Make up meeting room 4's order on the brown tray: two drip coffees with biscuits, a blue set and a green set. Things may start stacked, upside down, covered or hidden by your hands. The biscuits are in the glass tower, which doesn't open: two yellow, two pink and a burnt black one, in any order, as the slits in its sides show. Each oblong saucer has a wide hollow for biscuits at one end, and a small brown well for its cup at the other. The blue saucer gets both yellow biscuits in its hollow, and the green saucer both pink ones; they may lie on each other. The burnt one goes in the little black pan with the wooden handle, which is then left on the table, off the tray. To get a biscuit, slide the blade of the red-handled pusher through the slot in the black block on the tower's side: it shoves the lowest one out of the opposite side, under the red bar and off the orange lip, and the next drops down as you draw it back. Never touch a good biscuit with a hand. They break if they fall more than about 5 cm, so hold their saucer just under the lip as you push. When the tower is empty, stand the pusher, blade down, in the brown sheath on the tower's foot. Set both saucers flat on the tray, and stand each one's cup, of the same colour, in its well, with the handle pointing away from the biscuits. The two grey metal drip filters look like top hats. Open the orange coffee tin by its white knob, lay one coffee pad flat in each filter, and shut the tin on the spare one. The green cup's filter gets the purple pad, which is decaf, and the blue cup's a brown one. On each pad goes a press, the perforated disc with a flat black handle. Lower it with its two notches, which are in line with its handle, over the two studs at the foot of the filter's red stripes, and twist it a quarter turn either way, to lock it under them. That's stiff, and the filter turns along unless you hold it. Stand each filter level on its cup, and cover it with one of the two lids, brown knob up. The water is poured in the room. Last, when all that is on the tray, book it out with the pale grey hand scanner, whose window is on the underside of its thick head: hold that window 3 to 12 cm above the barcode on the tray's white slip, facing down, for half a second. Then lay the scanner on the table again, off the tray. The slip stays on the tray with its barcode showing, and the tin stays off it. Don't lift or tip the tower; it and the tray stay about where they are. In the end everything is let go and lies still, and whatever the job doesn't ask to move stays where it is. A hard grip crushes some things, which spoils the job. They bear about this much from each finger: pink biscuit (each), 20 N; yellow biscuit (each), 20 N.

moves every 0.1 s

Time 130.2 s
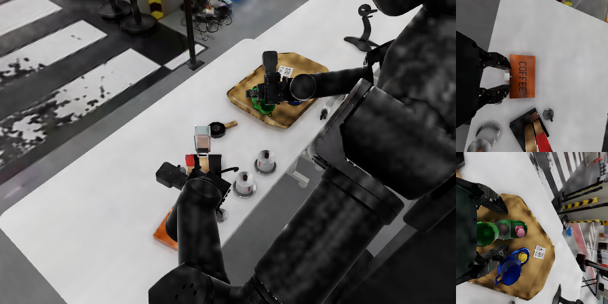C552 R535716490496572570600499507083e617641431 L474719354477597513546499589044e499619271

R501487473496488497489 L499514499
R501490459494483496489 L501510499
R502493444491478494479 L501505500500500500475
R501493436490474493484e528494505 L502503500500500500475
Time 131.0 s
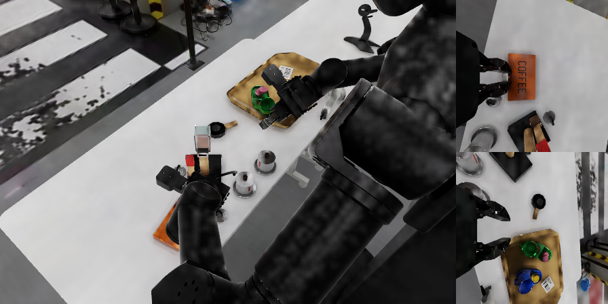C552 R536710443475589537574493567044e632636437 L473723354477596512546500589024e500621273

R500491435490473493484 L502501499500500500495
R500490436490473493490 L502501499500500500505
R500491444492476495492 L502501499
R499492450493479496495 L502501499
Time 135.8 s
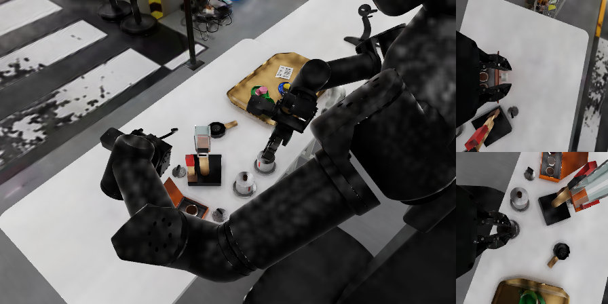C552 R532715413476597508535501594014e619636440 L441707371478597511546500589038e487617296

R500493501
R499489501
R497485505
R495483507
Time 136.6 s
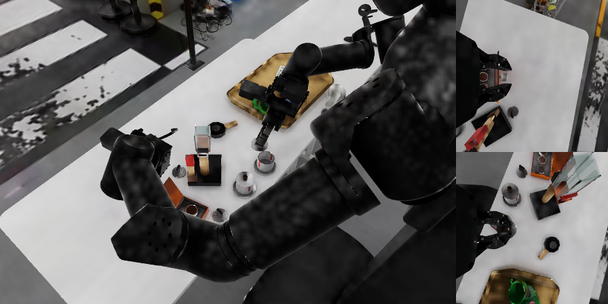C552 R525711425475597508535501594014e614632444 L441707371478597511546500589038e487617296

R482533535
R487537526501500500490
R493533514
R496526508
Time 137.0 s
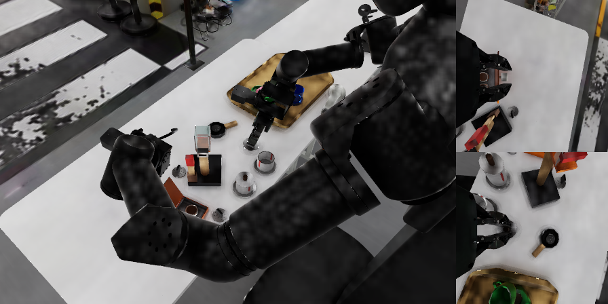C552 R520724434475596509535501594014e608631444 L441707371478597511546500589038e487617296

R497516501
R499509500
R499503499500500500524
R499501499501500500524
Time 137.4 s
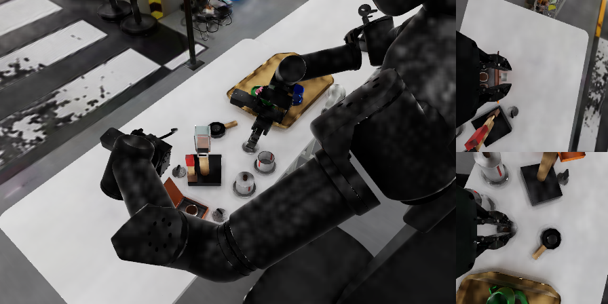C552 R520728435475597509535500594022e607632443 L441707371478597511546500589038e487617296

R499501499501500500521
R499500499500500500509
hold
hold
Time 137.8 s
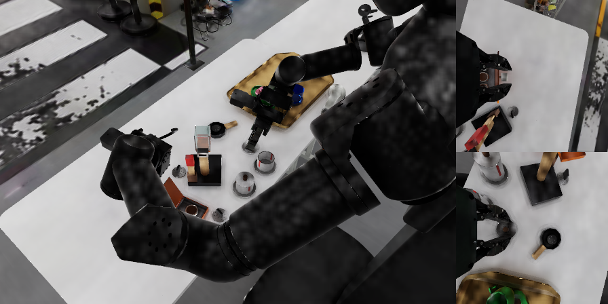C552 R520728435475596509535500594036e607632443 L441707371478597511546500589038e487617296

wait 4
R500499500
R500498500
R500495500
R500493500
R502489505500503500500
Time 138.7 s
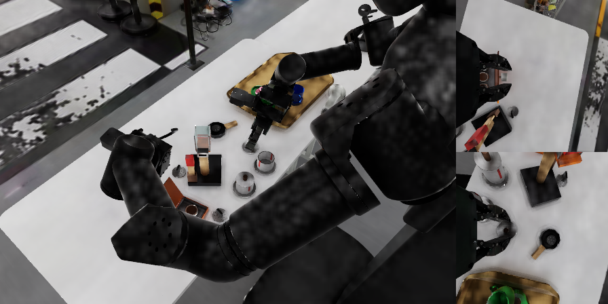C552 R520726434476597509536500593036e608632443 L441707371478597511546500589038e487617296

R504487509500507500500
R509485520500516500513
R514485527500524500513
R520483539500533500525
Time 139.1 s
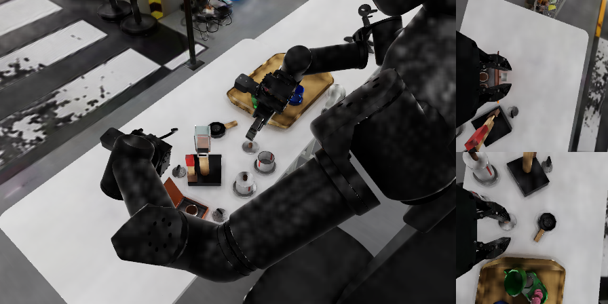C552 R524719443479597515560500580048e613632443 L441707371478597511546500589038e487617296

R523482544500539500519
R525481548500541500525
R524481546500541501517
R521484541500537501516
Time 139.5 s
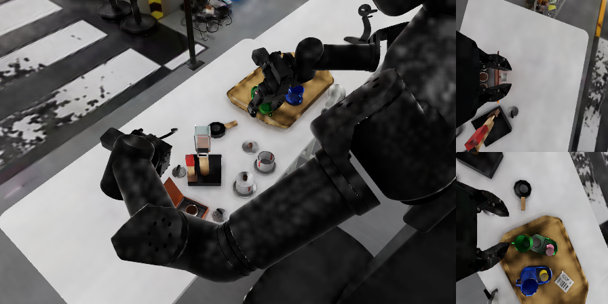C552 R533712463491596525594499535074e621635441 L441707371478597511546500589038e487617296

R518486533499531501509
R512490522499521500505
R508493515500514500500
R503497506500507500500
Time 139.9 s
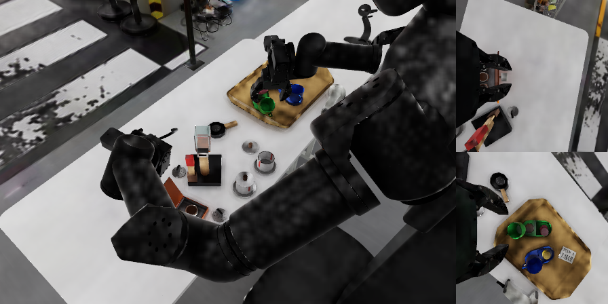C552 R538708471498597526600500508080e622636439 L441707371478597511546500589038e487617296

R501500502
hold
hold
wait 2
R500500502504497501500
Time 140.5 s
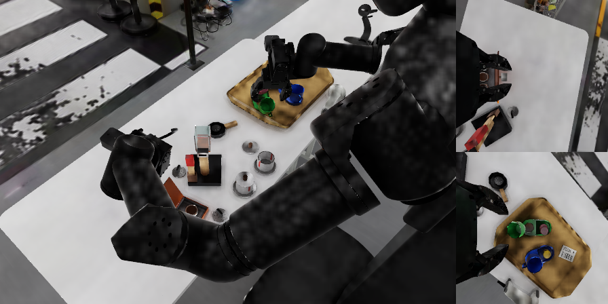C552 R538708472498596527600500507080e623636438 L441707371478597511546500589038e487617296

R500500504508495501500
R501502506516489501500
R500503509522483501500
R502507507524481500500
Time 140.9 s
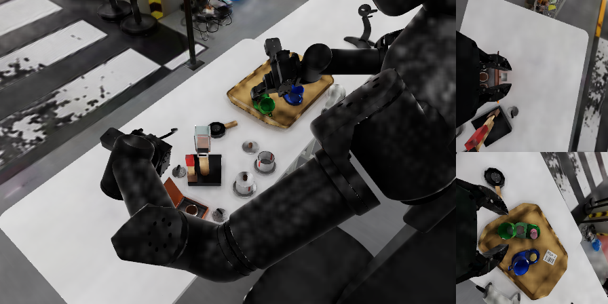C552 R537707477489586550597498524080e627636438 L441707371478597511546500589038e487617296

R502508508525481500500
R503515503519485500500
R503521500512490500500
R504525500505495499500
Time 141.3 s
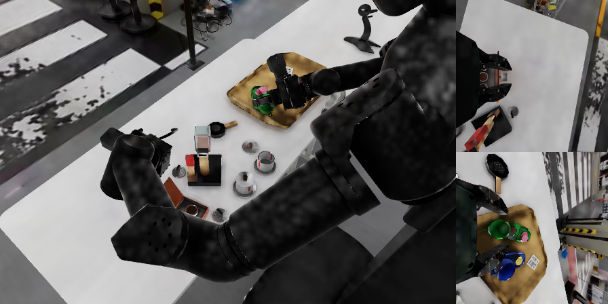C552 R537713480477571567591491540080e632636436 L441707371478597511546500589038e487617296

R503526498
R501518499
R501512499
R500506500500500500460
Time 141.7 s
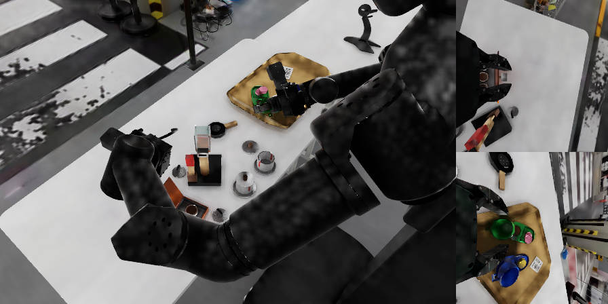C552 R537719479477571567591491541078e630638435 L441707371478597511546500589038e487617296

R500503499500500500460
R499500499500500500460
R500500500500500500460
R500500500500500500460
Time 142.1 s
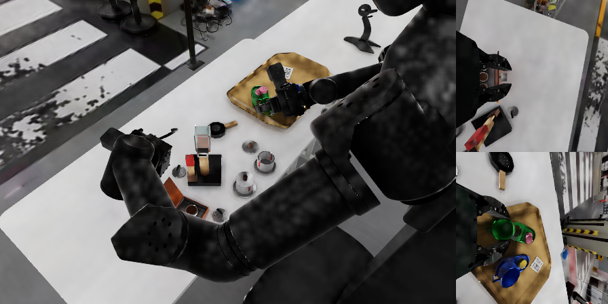C552 R537720479477571567591491541060e630638434 L441707371478597511546500589038e487617296

R500500500500500500460
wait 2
R500499500
R500497500
R500494500
R500492500
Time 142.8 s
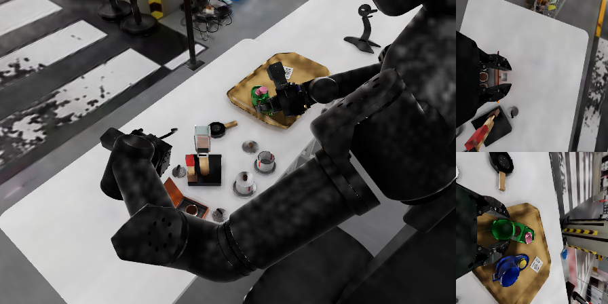C552 R537718479477571567591491541060e630638435 L441707371478597511546500589038e487617296

R500490502499501500490
R500488504498502500490
R498489510493505500490
R497492514487509500490
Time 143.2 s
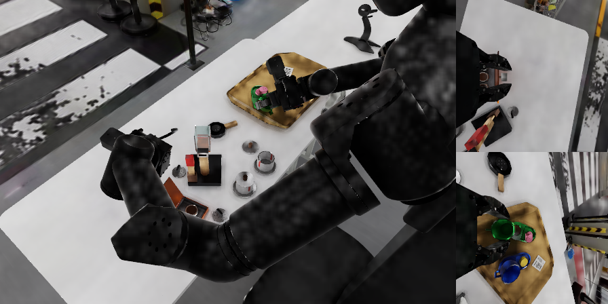C552 R537716479481577561593493537060e629636437 L441707371478597511546500589038e487617296

R495493524482514499490
R493495528477518499490
R492495529478518500490
R493495528481516500490
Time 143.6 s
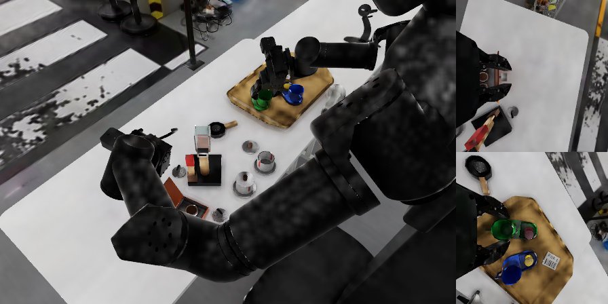C552 R536716488495593536599500516060e619634442 L441707371478597511546500589038e487617296

R496498519486511499490
R496497514491508499490
R498499506496504500490
R499498503
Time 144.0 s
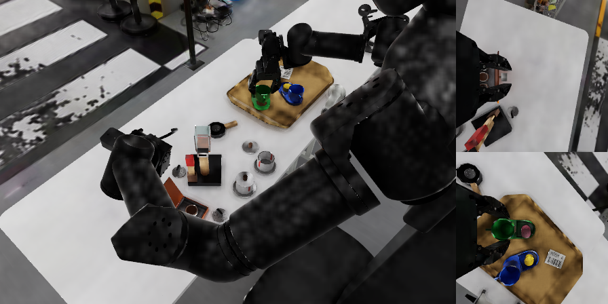C552 R535715492498596526600500506060e612631444 L441707371478597511546500589038e487617296

hold
hold
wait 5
R500500499503500500490
R500500499506500500490
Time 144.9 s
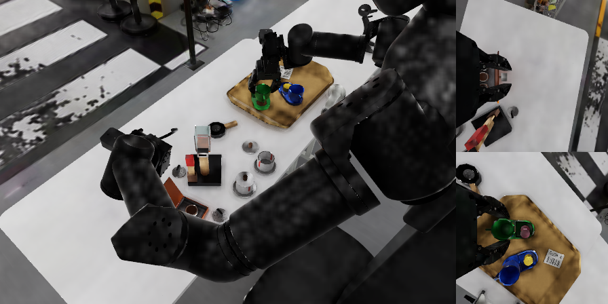C552 R535715492498596529600501506060e613632444 L441707371478597511546500589038e487617296

R500501497511500500490
R501501495514500500490
R500503491511500500490
R500503492508500500490
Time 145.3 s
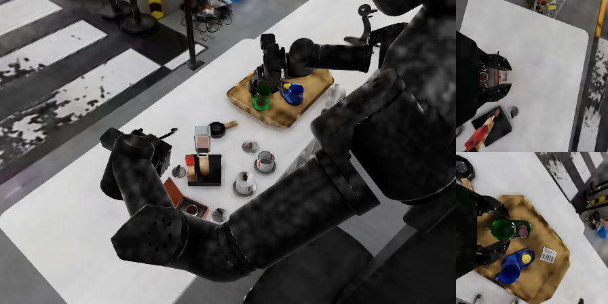C552 R535715492498589545600500505060e616635440 L441707371478597511546500589038e487617296

R500504496504500500490
R500506497
R499509499
R499512499
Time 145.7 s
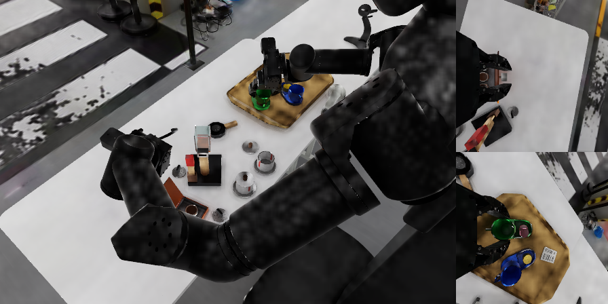C552 R535718491498588547600500505060e616636438 L441707371478597511546500589038e487617296

R499510499
R499507500
R500505497
R501505493499499500490
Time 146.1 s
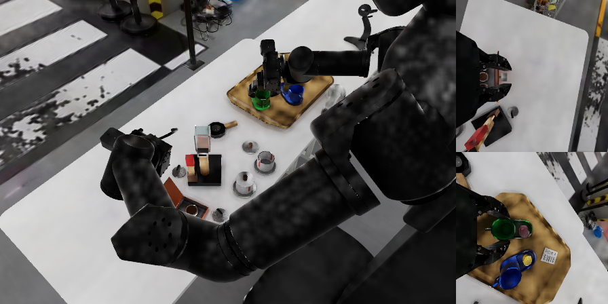C552 R535719492497588548600500505060e615636438 L441707371478597511546500589038e487617296

R501505490498499499490
R501505489
R501506491492500499490
R501507494486499499490
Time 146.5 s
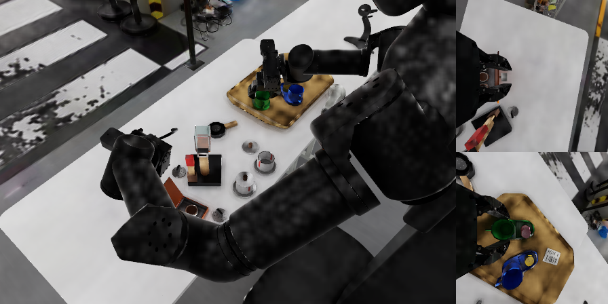C552 R534719490497591541600501505060e614636439 L441707371478597511546500589038e487617296

R502507499484499498490
R502507501485500498490
R502506500491500499524
R502505499497500499524
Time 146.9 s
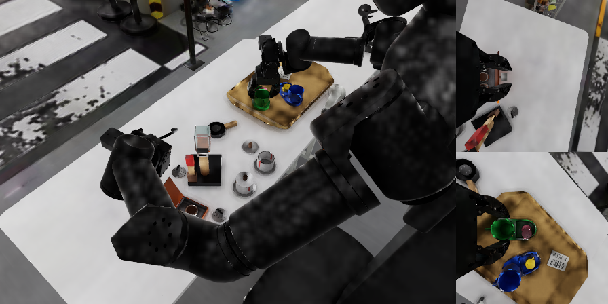C552 R535721491498596526600500505066e610632443 L441707371478597511546500589038e487617296

R502504497499500499521
R499501498500499500511
hold
hold
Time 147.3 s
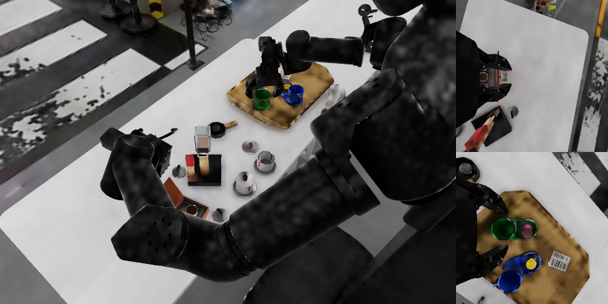C552 R535721491498597526600500506083e610632443 L441707371478597511546500589038e487617296

hold
hold
R500499500 L500498500
R500498500 L500497500
R501495500 L500492500
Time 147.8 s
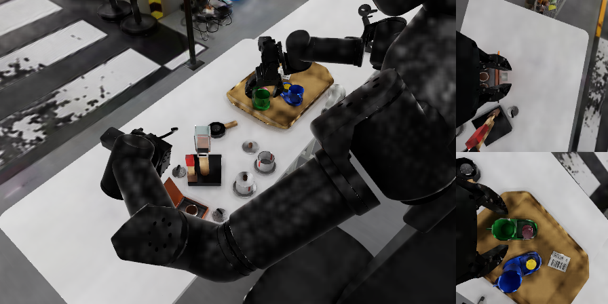C552 R534721490498596526600500506083e610633443 L441706371478597511546500589038e487617296

R501492500 L499488499
R500490495501498501500 L501484497499505500500
R500489489503495503500 L504481495498510500500
R502491474506487507500 L509482490497521500500
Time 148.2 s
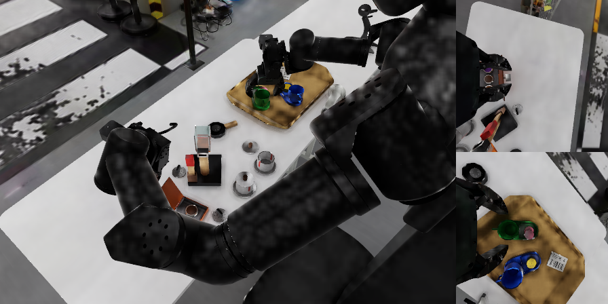C552 R534716487493595529599504513083e617633442 L443700369480597512556501583038e485614294

R502493462509481510500 L515486485495529499500
R504497445512474512500 L519493479493535498507
R503498434514470514500 L522499477493540498507
R506500427515468515500 L522508476492541498509
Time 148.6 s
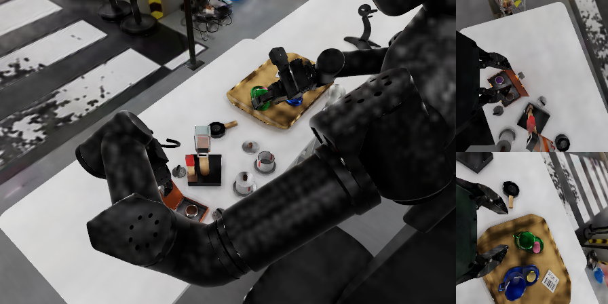C552 R533713468461583540585515550083e638633439 L450699361489599512590505544043e481607291

R506500425514468515500 L523513479492541498505
R508501424514468514500 L525521481492543497505
R507500426514468514500 L524526479491545497500
R508501427514468514500 L523528478491542497500
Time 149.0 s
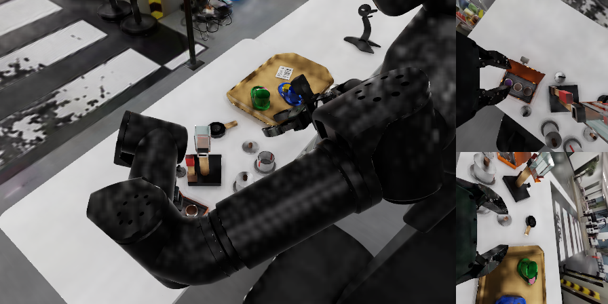C552 R533711439427561530548515587083e653629434 L457706355497600506599504486048e479600289

R508501430514469514500 L520527479492535497500
R508503439512473512500e510503485 L512520485494523498500
R507503449511477511500e505506486 L508513490496515499500
R504502467507485508500 L503506496498507500500
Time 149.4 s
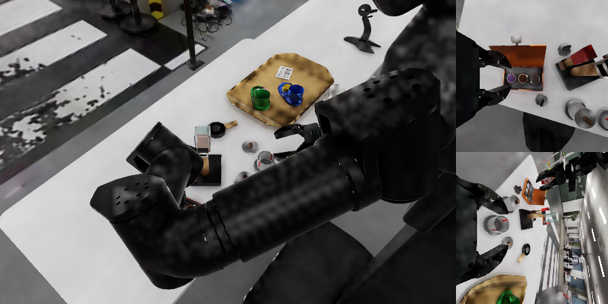C552 R535710416410542508511503599083e657630430 L461713351500600500590500456049e478598289

R503503479505490504500 L501502497
R501500491503496502500
R499499498
R499498500
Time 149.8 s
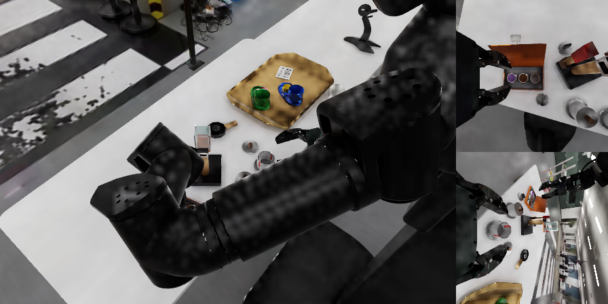C552 R536711412408540504505500600083e656631429 L461713351500600500590500456049e478598290

R499499500
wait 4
R495502501500497500500 L500507498
R491504501500495500500 L500513497501501499500
R486510504500493501500 L501524493
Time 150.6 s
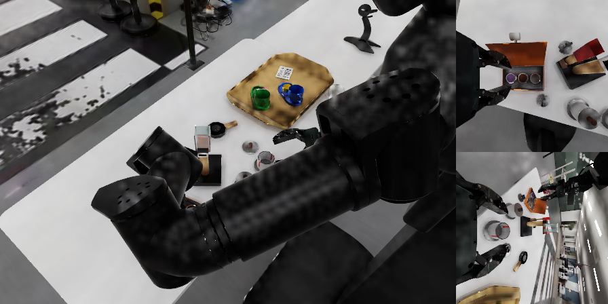C552 R533712412408539499499500600083e654632429 L461717350500600501589500455049e479599290

R484515503500492501500 L500532491
R487521505500494500500 L501532491
R489523504500496500500 L501528493
R495524503 L500519496
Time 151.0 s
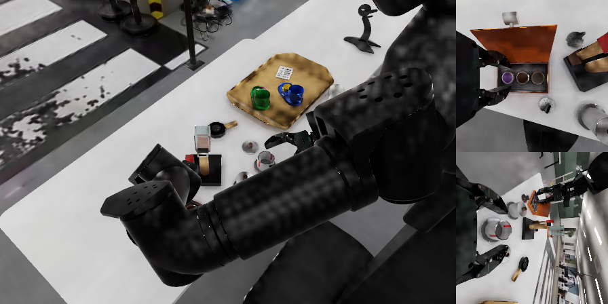C552 R529720412408539492491500600083e648636428 L461728348500600501589500455049e480604292

R498521502 L501512497
R500516501 L501505499500501500460
R500510500 L501503499500501500460
R500505501500499500460 L501502500500500500460
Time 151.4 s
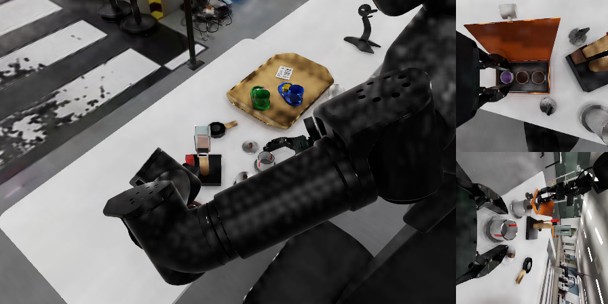C552 R529725413408539492491500600080e644639425 L461729348500600500589500454039e480605293

R500502500500499500460 L501502500500500500462
R499500501500500500460 L501502500500500500462
R499500500500500500460 L501502500500500500462
R499500500500500500460 L501502500
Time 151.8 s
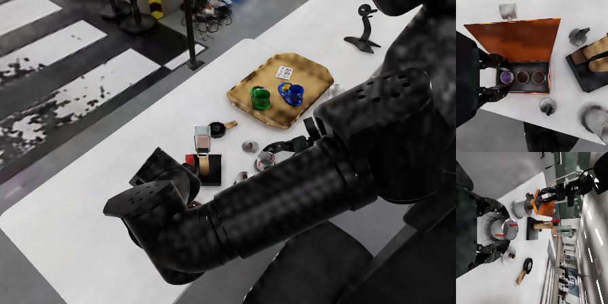C552 R529726413408539491491500600056e644639425 L461729348501600500589500455039e480605293

R499499500500500500460 L501502499
R499499501500500500460 L501502499
R499500501 L501502500
R500500501 L501502500
L501502499
L501502499
L501502500
L501502500
L501502499
L501501499
L501501499
L501502499
L501502500
L501502499
L501502499
L501501499
L501501499
R500498500 L501502500
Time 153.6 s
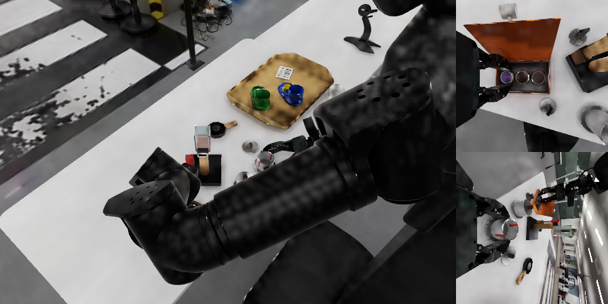C552 R528725413408539491491500600056e644639425 L461729348501600500589500455039e480605293

R500497500 L501502500
R501495500 L501502499
R501494500 L501501499
R499489499 L501501499
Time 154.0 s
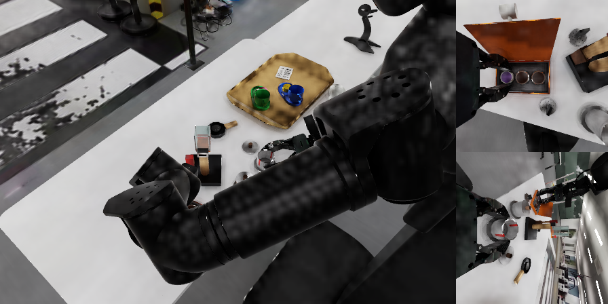C552 R528723412408539491490500600056e645638426 L461729348501600500589500455039e480605293

R498486498 L501502499
R492479491 L501502500
R487475485 L501501500
R477469475 L501501499
